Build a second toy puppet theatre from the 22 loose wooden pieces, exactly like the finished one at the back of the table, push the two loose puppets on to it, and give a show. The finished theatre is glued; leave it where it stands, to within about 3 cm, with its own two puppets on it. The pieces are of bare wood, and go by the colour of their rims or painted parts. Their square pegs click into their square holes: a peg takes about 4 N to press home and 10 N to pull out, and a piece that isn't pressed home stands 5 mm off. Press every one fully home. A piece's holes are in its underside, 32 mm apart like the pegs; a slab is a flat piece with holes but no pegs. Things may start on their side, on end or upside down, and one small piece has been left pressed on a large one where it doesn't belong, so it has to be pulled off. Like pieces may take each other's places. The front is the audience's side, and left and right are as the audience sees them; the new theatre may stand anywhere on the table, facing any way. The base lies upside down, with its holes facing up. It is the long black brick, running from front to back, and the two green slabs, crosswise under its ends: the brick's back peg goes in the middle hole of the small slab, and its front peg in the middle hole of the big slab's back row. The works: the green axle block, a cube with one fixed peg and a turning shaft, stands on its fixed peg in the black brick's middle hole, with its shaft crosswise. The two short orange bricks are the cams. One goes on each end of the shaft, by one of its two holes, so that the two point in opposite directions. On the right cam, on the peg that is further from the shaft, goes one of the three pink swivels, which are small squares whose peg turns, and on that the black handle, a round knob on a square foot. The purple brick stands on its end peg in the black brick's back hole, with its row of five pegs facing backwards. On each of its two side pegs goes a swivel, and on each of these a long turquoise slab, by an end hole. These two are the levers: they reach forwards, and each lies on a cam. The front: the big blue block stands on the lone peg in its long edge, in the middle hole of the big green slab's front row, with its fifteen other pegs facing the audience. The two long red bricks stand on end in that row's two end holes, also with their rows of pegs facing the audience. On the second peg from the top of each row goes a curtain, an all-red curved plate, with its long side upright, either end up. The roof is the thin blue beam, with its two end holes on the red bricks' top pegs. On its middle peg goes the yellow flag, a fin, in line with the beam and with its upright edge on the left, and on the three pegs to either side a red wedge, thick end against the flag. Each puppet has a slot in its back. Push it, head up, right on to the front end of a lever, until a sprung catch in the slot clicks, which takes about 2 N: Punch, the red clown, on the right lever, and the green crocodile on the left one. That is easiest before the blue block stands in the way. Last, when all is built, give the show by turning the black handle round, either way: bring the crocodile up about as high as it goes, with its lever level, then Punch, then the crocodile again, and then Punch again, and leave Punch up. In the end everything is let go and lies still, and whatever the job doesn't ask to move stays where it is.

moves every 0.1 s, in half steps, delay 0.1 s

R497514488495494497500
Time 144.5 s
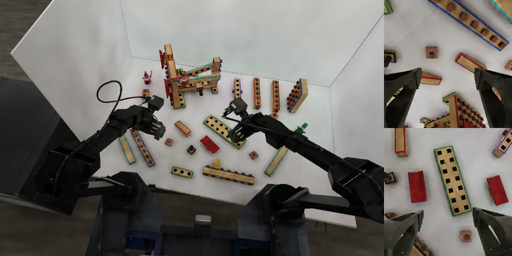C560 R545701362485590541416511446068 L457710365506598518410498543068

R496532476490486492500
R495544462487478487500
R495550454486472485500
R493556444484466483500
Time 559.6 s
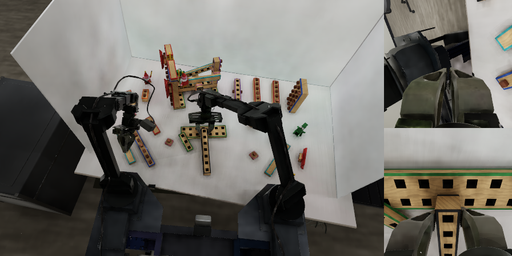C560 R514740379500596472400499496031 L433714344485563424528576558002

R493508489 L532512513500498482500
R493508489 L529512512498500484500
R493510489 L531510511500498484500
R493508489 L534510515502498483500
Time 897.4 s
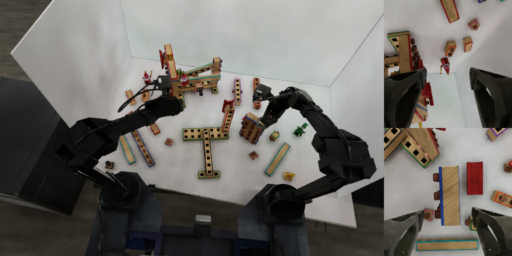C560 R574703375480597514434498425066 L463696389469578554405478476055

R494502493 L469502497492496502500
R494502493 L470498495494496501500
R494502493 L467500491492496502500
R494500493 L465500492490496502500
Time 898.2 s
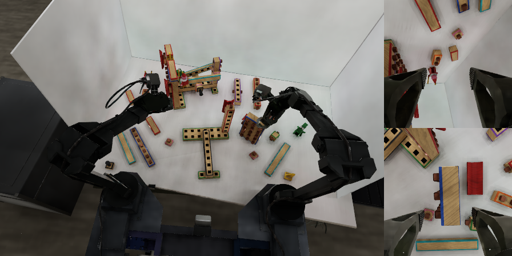C560 R574703375480597514434498425066 L452695386465583544407475473055

R494500493 L469502491492496502500
R494500493 L471500490492496500500
R494502493 L473500488489498498500
R493500496 L468500485489498498500
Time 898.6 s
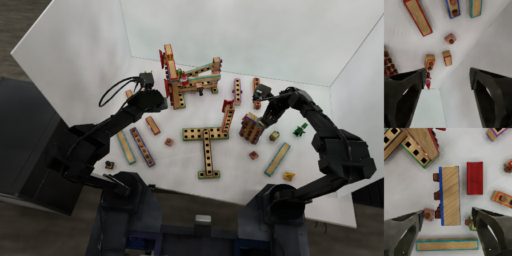C560 R574704375480597514434498425066 L447695385465585539408474472055

R494502493 L465500483489498498500
R494500493 L468500485489498498500
R494502493 L466500485489496498500
R494500493 L468502485489496498500
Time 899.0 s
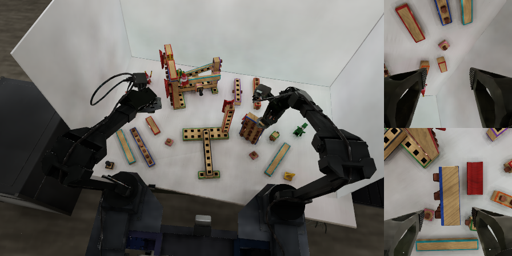C560 R574704375480597514434498425066 L442694382466588533408474472055

R492500494 L475500489491498498500
R494502493 L476502483491498496500
R494500493 L475502481490498494500
R494502491 L470502478490498494500
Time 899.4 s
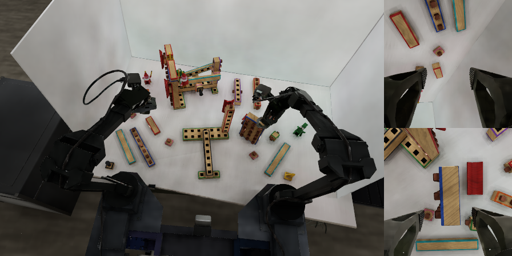C560 R574704375480597514434498425066 L438694379467590527408475471055

R495500495 L471498480490498494500
R495500495 L472500478490498492500
R495498495 L472500478490498492500
R494500493 L480502484493500496500
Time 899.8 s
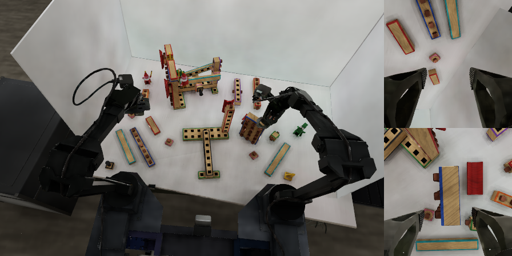C560 R574704375480597514434498425066 L433693376471593522407478471055

R493500496 L481502482492500494500
R492500494 L483500479492502492500
R495500495 L478498476491500490500
R492502494 L478500476493500489500
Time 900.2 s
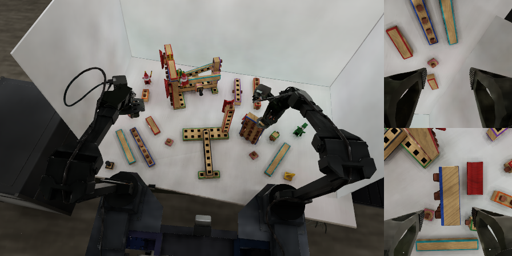C560 R574704374480597514434498425066 L430693372476595518406481472055

R495500495 L481500480494500491500
R494500493 L484502483494500491500
R494500493 L488500482496502491500
R495500495 L490498484498502490500
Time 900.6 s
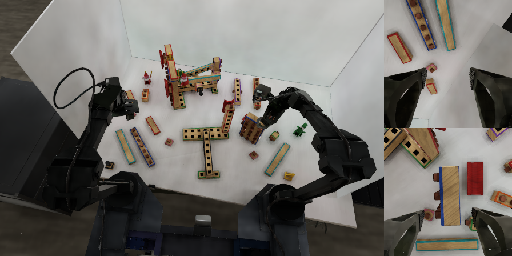C560 R574704374480597514434498425066 L427692369481597515405486472055

R492502494 L490500484496502493500
R494502493 L493500487498502492500
R495500495 L493500489498502492500
R494502493 L493502487496502493500
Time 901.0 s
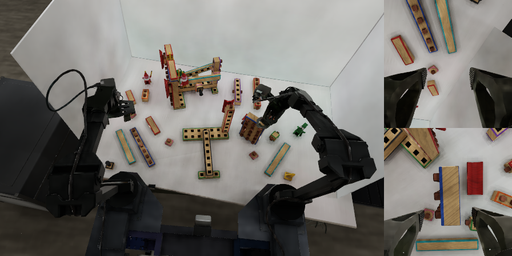C560 R574704374480597514434498425066 L425691366487598515404491473055

R492500494 L495502489499502494500
R494500493 L494502491499502494500
R495500495 L494502491499504494500
R494502493 L494502493
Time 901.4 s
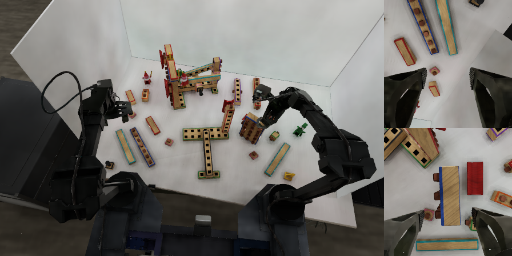C560 R574704374480597514434498425066 L424690365490598515404495474055

R494502493 L496504493497502495500
R492502494 L497500495499502494500
R495500495 L496498493501502494500
R494500493 L496500493501504494500
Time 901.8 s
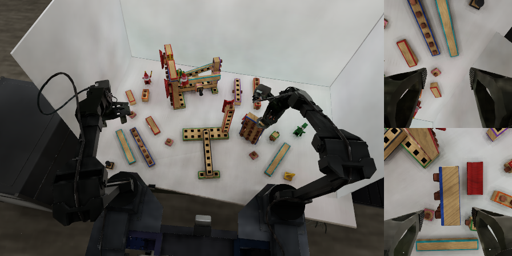C560 R574704374480597514434498425066 L424689363494599515403498475055

R495500495 L497500495501504494500
R494500493 L496500493501504494500
R494500493 L496502493
R494500493 L497506497
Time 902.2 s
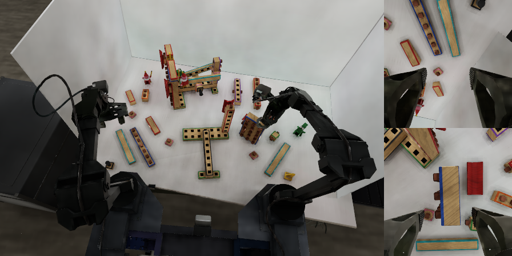C560 R574704374480597514434498425066 L423688362497599517403501476055

R494502493 L500506500
R494502491 L500506502
R495500495 L499506502
R492500494 L500506500
R494500493 L500506502
R494502493 L500506502
R493500496 L500506502
R494502493 L499506502
R494500493 L500508502
R494500493 L500508500
R494502493 L499506502
R494500493 L499506502
R495500495 L500506502
R492500494 L500506502
R494500493 L500506502
R495500495 L499506502
R493500496 L500506502
R496500493 L499506502
R493500496 L500506502
R494502491 L500506502
R492502494 L500506502
R494500493 L500506500
R494502493 L500506502
R495500495 L500506502
R490514494500498500500 L499506502
R486524495 L500506500
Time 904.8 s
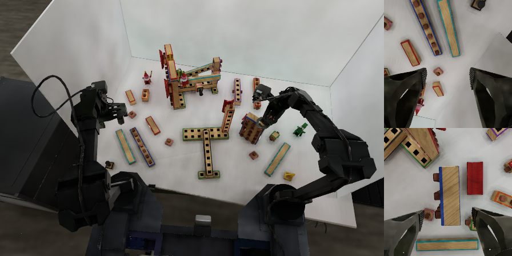C560 R574704375480597515434498425066 L423688362498599517403502476055

R485532497 L500506502
R485534497 L500506502
R485536497 L499506502
R485536497 L499506502
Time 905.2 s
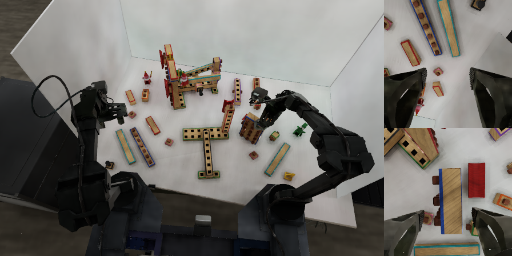C560 R572709375481597515434499425066 L423688362498599517403502476055

R487536497 L499506502
R485536497 L499506502
R485534497 L500506500
R487532497 L500506502
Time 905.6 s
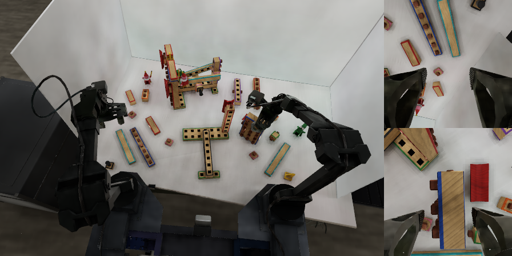C560 R571715376481597515434499425066 L423688362498599517403502476055

R488522494 L500506502
R490520494 L500508500
R490518494 L499506502
R488518494 L499504502
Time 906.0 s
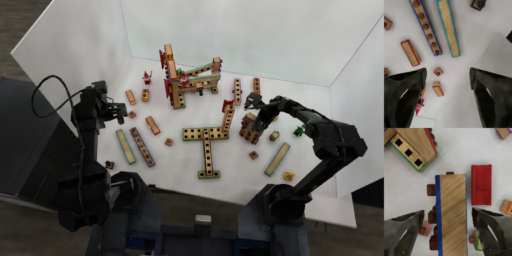C560 R570719377481597515434499425066 L423688362498599517403502476055

R492518492 L500506502
R490518494 L499508502
R491516496 L500506502
R492510492 L499506502
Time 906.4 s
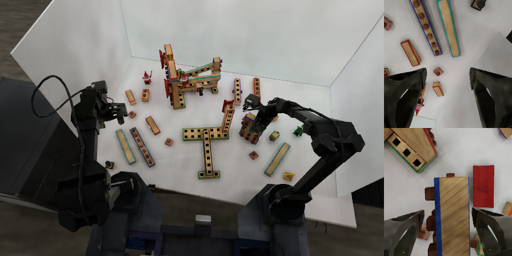C560 R569722378481597515434499425066 L423688362498599517403502476055

R494504493 L499506502
R494502491 L500508500
R494502491 L500506502
R494500491 L499506502
R496500491 L499506502
R494502491 L500508500
R494500491 L500506502
R494500493 L499504502
R496502491 L499506502
R496500491 L499506502
R494500491 L500506502
R496502491 L500506502
R494500491 L499506502
R496502491 L499506502
R496500493 L500506502
R494502491 L500506502
R496500491 L500506500
R494498491 L499506502
R496498493 L499508502
R494498491 L500506502
R494498493 L500504502
R494500491 L499506502
R494500491 L499506502
R494500491 L500508502
R494498491500498500460 L499506502
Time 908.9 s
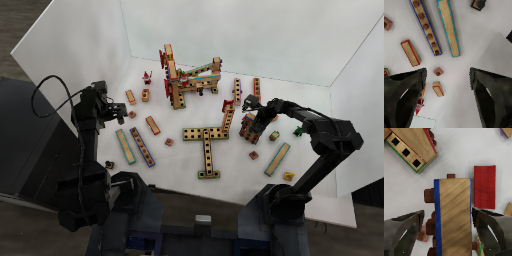C560 R569723378481597515434498425066 L423688362498599517403502476055

R494500491500496500460 L500506502
R496500491500498500460 L499506502
R496498491500498500460 L499506502
R496500491500498500460 L500506502
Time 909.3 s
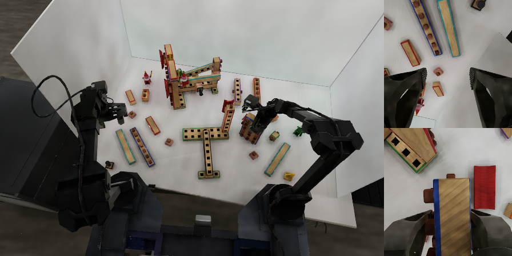C560 R569723378481597515435499424043 L423688362498599517403502476055

R494500491500498500460 L500506502
R494500491 L499506502
R496498493 L499506502
R494500491 L499506502
R496498493 L500506502
R494498493 L499506502
R494500491 L500508502
R496498493 L500508502
R494498491 L500506502
R494500493 L500506502
R494498491 L499506502
R494498491 L499506502
R496498493 L499506502
R496500491 L499506502
R494498493 L500506502
R494498491 L500508502
R496500491 L500506502
R493500489 L499506502
R494500491 L499506502
R494500491 L500506502
R496500491 L499506502
R494498493 L500506502
R494500493 L500506502
R494500491 L500506502
R493500489 L499508502
R494500491 L499506502
R494490493 L506504509500498498510
R495476495 L512502518503494495510
R496464499504498499490 L518500523503492495505
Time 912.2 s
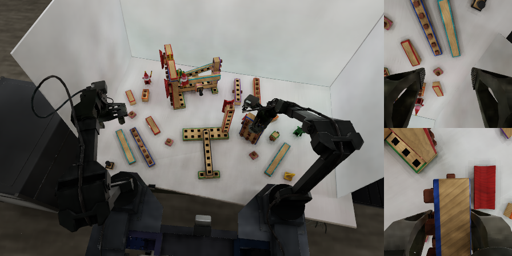C560 R569723377481597514435498424043 L423688362498599517403503475062

R497460505506498501490 L518498525503494495500
R495452514508498500490 L520498524503494495500
R493450516507500503490 L520494526505492495500
R496450517507502503490 L520496526505492495500
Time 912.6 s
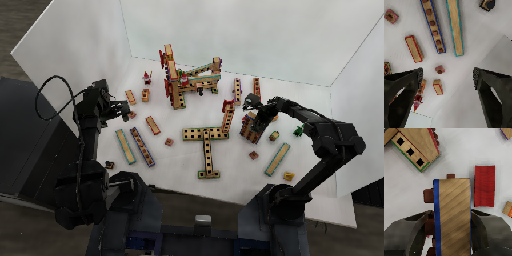C560 R569719377481597514435498424043 L426688364500598518405506469065

R498450517507502503490 L520498526505490495500
R497450515506502501490 L520494526505490495500
R498448517506502501490 L521494528505490495500
R497458513507502503490 L516496523503494497500
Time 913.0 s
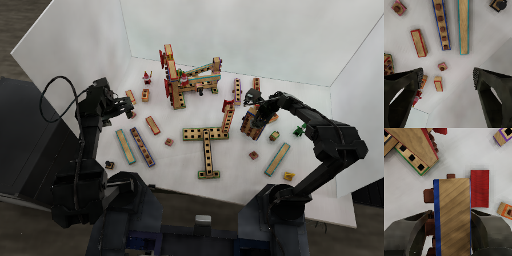C560 R568714379480597515435498424043 L430687366501598521408510462065

R497458515509502502490 L515496521503496497500
R498456519509504502490 L517496521503496497500
R497450523509504502490 L520494522505494495500
R497450523509502502490 L520492524505492495500
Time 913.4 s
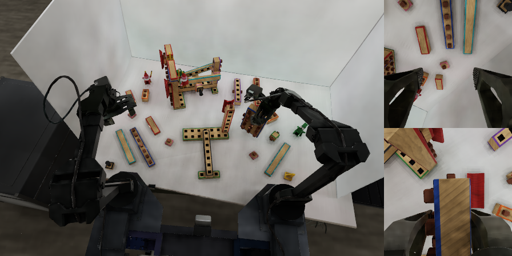C560 R568709381480597516434499425043 L432687368502597523410512457065

R497448523509502504490 L522494524505492495500
R497450521509504504490 L522496524505494495500
R497448523509504504490 L521496522505494495500
R497450521509504504490 L518492523505494495500
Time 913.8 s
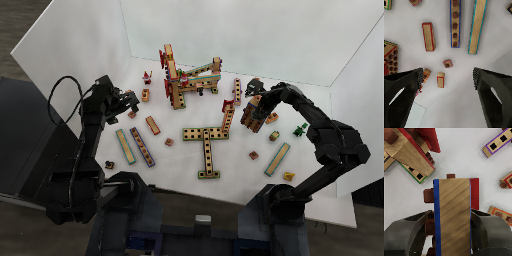C560 R567704383479596518434499425043 L435686370504597525414516452065

R499448521509506504490 L519494520503494495500
R500446518509506504490 L521494522503492495500
R500446518509504504490 L523494521503494495500
R500444518509504504490 L523494521503494495500
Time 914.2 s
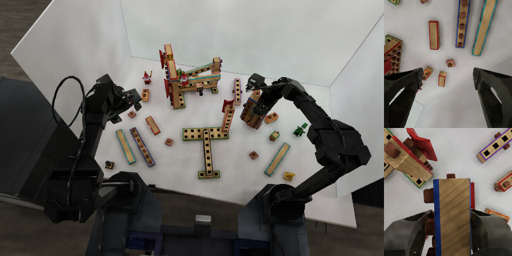C560 R567700386478596520433500426043 L438686371506596526418519447065

R498444519509504504490 L523494519504492493500
R501444520511504504490 L523494519504492493500
R502444518511506504490 L523494521505494495500
R500446516509506504490 L523494519503494495500
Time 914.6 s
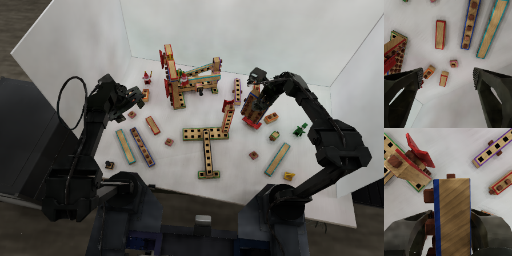C560 R567694388477595522432501427043 L442685373508596528422523442065

R500444516509504504490 L523496519503494495500
R501442514509504504490 L523494519503494493500
R499442513509504504490 L523494519503494493500
R499440515511504504490 L523494519503494493500
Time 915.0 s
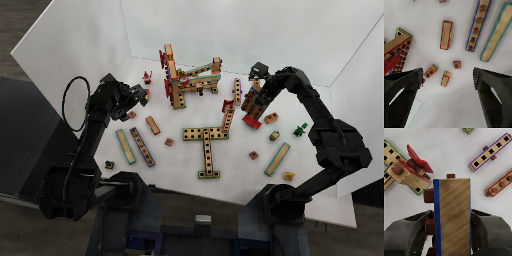C560 R567689390476594523431501428043 L445684374509595530426527438065

R499440513511504504490 L525492519503494495500
R499440513511504504490 L524494517503494493500
R499438513511504504490 L526494516503494493500
R501442512509504504490 L523494517503494495500
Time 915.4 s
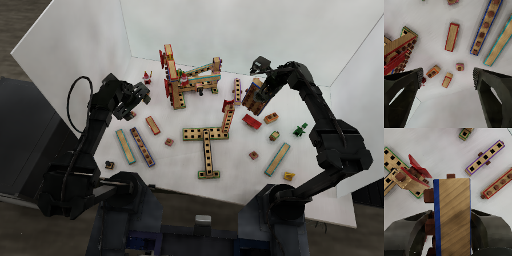C560 R566683392476593526430502428043 L448683375511594531431530434065

R500444510509504504490 L524496517503494493500
R502442508509504504490 L524496515503494493500
R499438506512504506490 L524494517503494493500
R499436506512504506490 L526492516503494493500
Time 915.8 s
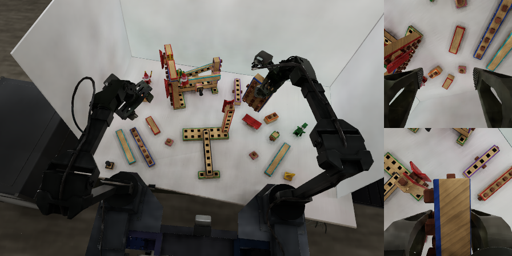C560 R566678393475593527429502429043 L452683376513594533436533431065

R499436506512506506490 L526494516503494493500
R498434509511504504490 L528492516503494493500
R499436504509504504490 L528494516503494493500
R499442504509504504490 L524494515503496495500
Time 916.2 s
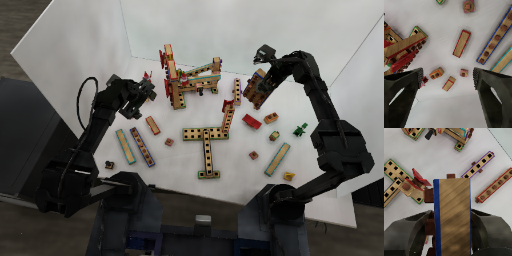C560 R566672394474592530428502430043 L455682377516593534442536427065

R499442502509504504490 L524494513501494494500
R496438501510504506490 L526494513501494494500
R496434499512506506490 L528494514501494494500
R496434499510506506490 L530494514503494493500
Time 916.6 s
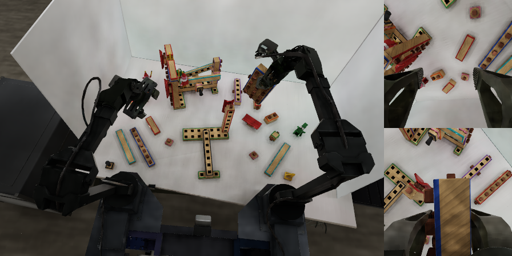C560 R565667395473591531427502431043 L459681378517592535447538424065

R493436497510504506490 L527494512503496493500
R495440497510506506490 L530492514502496491500
R496438499510506506490 L528494514500494492500
R496440499510504506490 L526494513501494494500
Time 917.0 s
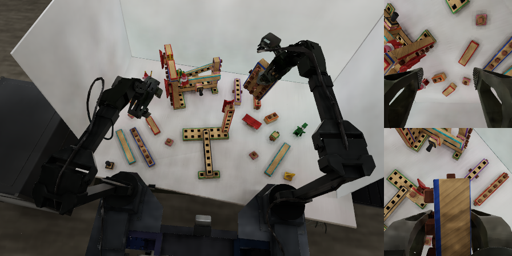C560 R565661395472590533425501434043 L463681378520591536453541421065

R491442496508506508490 L529494510500494492500
R484446493505510511490 L535490510502492489500
R479444490503512514490 L540492511500492490500
R477446491503510514490 L542492511500490490500
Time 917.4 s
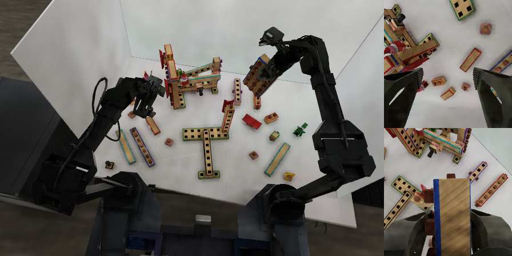C560 R564656395470589534422498437043 L467680379523590536461543418065

R473444488505508513490 L542492511499490488500
R475452489507506511490 L529494510500494492500
R477464491504506509490 L530494507500496492500
R475476491501508512490 L534494506500494490500
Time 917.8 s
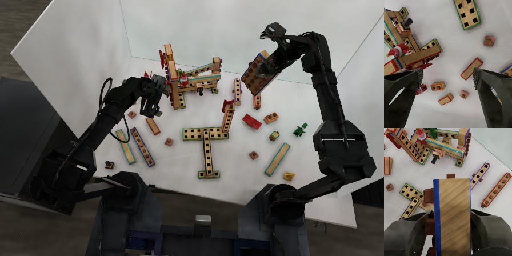C560 R561652394467588535419492442043 L472679379526589537470544415065

R476478493499510513490 L541490507499492488500
R475484491497510513490 L543492506500492490500
R474488494497510513490 L542492505497490488500
R478490493498506511490 L530494505498494492500
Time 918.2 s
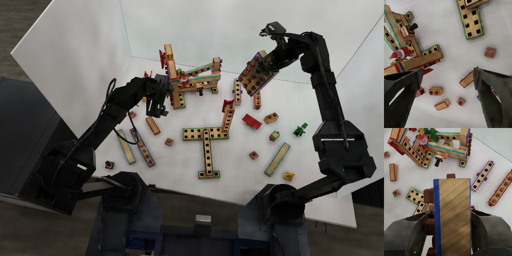C560 R558651394464587534415485449043 L478678378529588538479544413065

R480496494496506511490 L530494505498494492500
R480500492494508512490 L534496504498494490500
R478502493493510512490 L542492503497494488500
R474504494493510512490 L542492503497492488500
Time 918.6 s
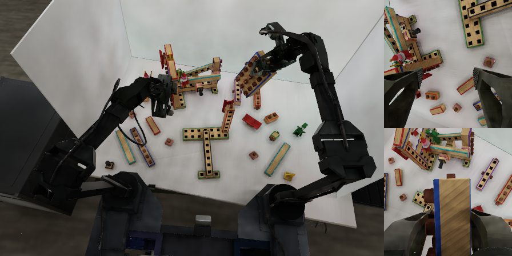C560 R556652394461586533414479454043 L482677378532587538487544411065

R474506496493510512490 L544492502497490488500
R481504496496506509490 L535494500498496492500
R480502494496506509490 L533494501498496492500
R480502494494508512490 L533492502498494490500
